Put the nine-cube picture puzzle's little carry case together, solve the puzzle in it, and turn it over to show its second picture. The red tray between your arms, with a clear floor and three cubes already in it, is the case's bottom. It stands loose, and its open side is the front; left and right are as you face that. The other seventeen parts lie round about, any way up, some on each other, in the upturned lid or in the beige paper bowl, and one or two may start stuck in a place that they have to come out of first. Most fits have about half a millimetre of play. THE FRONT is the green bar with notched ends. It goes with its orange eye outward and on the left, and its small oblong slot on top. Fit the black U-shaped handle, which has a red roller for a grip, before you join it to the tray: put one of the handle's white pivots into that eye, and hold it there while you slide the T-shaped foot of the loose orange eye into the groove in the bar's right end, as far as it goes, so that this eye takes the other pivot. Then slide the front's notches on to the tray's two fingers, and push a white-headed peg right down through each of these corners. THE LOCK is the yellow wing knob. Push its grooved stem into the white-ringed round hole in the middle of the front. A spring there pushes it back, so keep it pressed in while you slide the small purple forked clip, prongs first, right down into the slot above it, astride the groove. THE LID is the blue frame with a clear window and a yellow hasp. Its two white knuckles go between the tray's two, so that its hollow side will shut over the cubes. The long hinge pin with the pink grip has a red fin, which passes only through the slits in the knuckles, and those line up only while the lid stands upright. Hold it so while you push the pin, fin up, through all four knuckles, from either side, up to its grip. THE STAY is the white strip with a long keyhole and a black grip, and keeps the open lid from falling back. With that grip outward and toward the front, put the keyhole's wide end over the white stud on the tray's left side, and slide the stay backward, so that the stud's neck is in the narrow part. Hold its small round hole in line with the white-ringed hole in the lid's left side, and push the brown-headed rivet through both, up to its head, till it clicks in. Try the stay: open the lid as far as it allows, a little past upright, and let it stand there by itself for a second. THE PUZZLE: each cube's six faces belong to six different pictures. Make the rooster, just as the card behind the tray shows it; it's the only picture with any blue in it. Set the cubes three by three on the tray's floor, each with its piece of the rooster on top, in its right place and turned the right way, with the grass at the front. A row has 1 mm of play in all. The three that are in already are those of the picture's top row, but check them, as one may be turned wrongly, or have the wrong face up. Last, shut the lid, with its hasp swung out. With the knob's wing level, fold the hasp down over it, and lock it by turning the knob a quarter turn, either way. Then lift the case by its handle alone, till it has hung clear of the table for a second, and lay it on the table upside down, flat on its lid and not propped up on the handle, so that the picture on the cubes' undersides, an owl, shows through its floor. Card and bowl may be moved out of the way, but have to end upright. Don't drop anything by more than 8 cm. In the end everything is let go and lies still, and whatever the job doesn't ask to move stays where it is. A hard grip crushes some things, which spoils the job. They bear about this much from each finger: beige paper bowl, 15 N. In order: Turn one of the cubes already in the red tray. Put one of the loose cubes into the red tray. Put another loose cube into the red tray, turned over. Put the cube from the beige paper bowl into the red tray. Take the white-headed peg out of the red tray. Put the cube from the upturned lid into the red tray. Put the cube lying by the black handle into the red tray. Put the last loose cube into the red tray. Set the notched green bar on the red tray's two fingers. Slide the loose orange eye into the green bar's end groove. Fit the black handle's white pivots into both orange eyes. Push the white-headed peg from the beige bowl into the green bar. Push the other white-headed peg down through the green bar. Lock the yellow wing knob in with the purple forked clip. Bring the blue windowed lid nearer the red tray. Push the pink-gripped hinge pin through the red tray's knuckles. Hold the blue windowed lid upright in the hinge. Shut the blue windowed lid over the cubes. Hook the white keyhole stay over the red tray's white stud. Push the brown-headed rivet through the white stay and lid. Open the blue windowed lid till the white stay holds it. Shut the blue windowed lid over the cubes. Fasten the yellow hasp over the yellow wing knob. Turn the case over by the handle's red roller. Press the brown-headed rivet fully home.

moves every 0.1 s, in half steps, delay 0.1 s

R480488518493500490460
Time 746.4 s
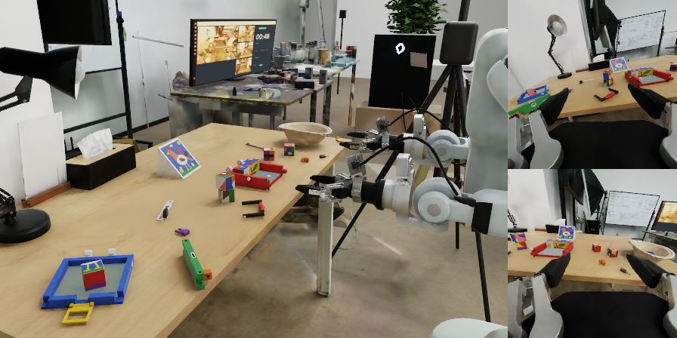C520 R570595585410503543542490590099e720591520 L524591484410504544544508589099e673589411

R459476534487500477460
R459452534492498484462e456550591
R459450534491498486481e444550612
R451462538490498478492
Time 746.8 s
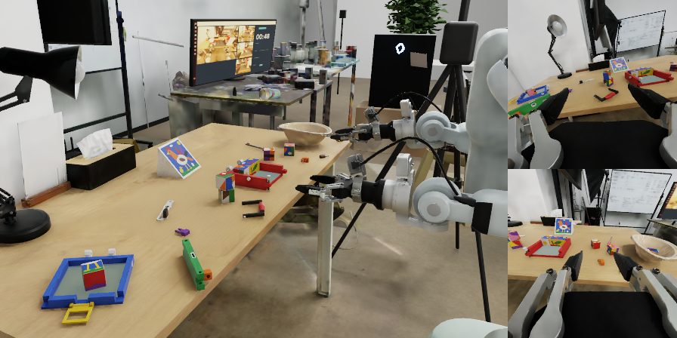C520 R564593591411521541541492591056e714597532 L524591484410504544544508589099e673589411

R457454535493500485500
R456452538493500485500e469422829
R453470537492496473500e440370838
R457474542494498472500e424360775
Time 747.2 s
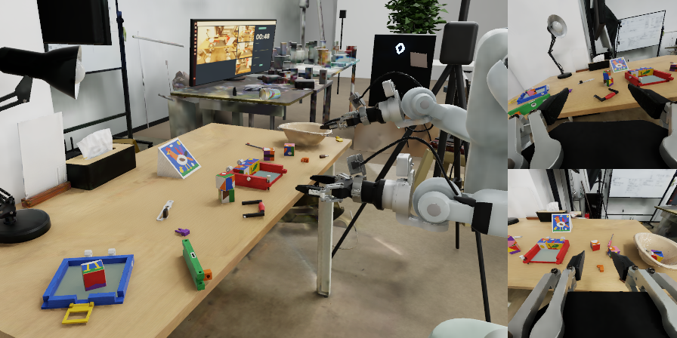C520 R554586596414535537539497592051e701593574 L524591484410504544544508589099e673589411

R457468555491498467500e404342736
R451462562490500465500e392334691
R457460559495502474500e411366627
R450460554497496475500e418358599
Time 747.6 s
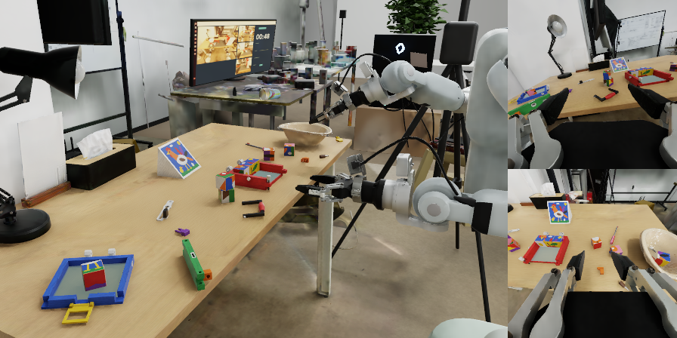C520 R546582604423555532536497593051e685568610 L524591484410504544544508589099e673589411

R442472538493490470500
R444482521502484475500
R449498495507474477500e440340541
R458516480510470478500e445344525
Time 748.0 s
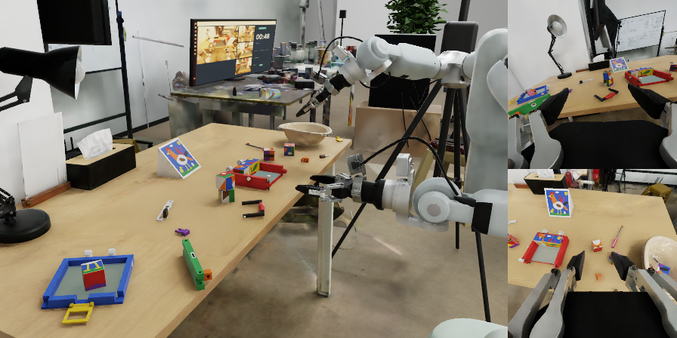C520 R536581603431569520522494597051e670539623 L524591484410504544544508589099e673589411

R460518479511468480500e441350510
R456518476509466481500e433358498
R455516479510466482500e429372484
R457516482509468485500
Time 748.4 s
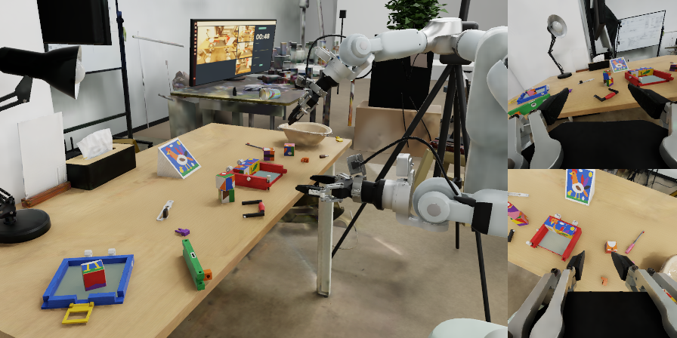C520 R527585595437577506496489599051e658514624 L524591484410504544544508589099e673589411

R459518477507470486500
R460520475505468487500e427434470
R457520474505466487500e425446466
R457520478504468489500
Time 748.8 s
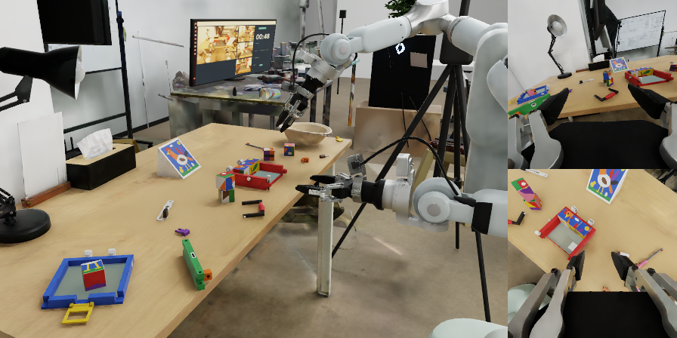C520 R519589588445583493469488594051e643501619 L524591484410504544544508589099e673589411

R458522475502468490500
R458524471500466491500e423472456
R456524472500466491500e417470448
R455522479503466492500
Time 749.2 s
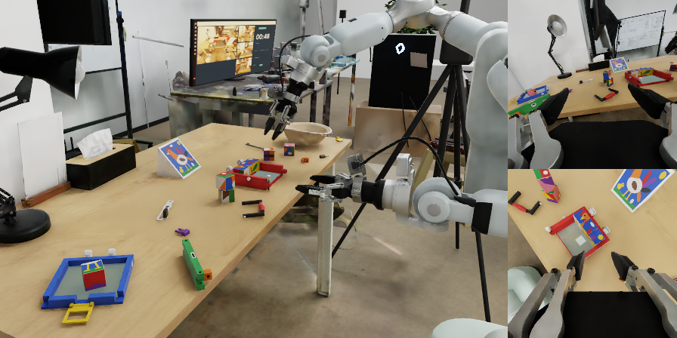C520 R511594580454587479445491583051e628497611 L524591484410504544544508589099e673589411

R454520477499466494500
R456526472497466495500
R453524475498466496500
R471516489499482498500e453514464
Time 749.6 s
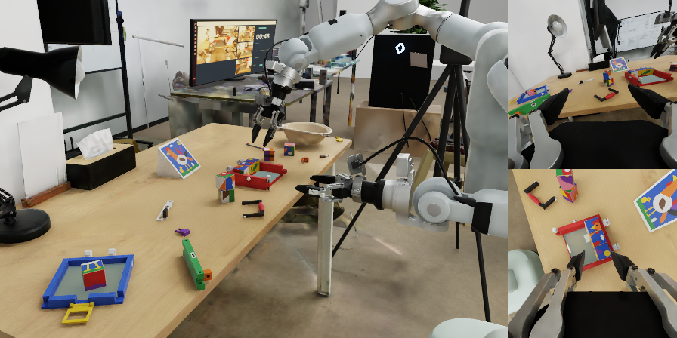C520 R503598572465588467424495565051e613498601 L524591484410504544544508589099e673589411

R472514493500486500500
R474514486499478498500
R473516479497478499500
R482510495500490500500
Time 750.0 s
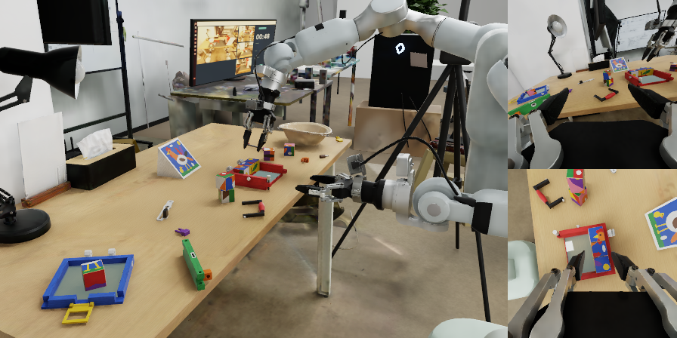C520 R498600569471587461416496554051e604503595 L524591484410504544544508589099e673589411

R486508498500492500500
R484506490497488499500e478534486
R484510490497490499500e478538486
R484506490496492502500
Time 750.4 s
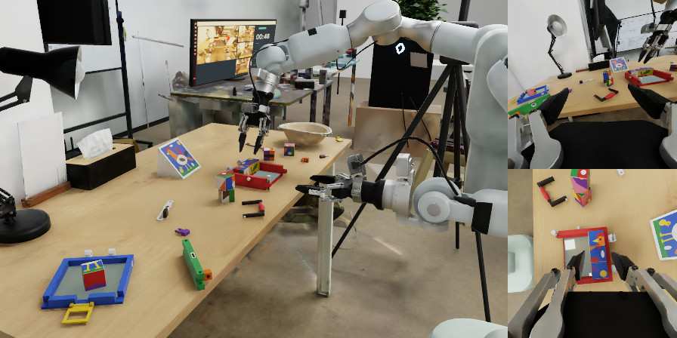C520 R496602568474587458412497548051e599509591 L524591484410504544544508589099e673589411

R487504491498492501500
R487504491500492500500
R487504491498492501500
R490504493498494501500
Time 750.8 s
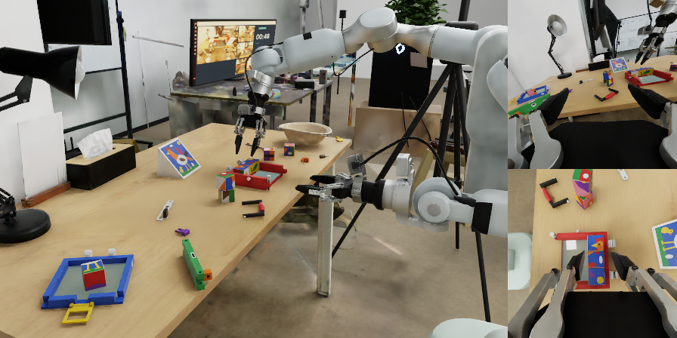C520 R494603565477586455409498542051e596513587 L524591484410504544544508589099e673589411

R496504500
hold
hold
hold
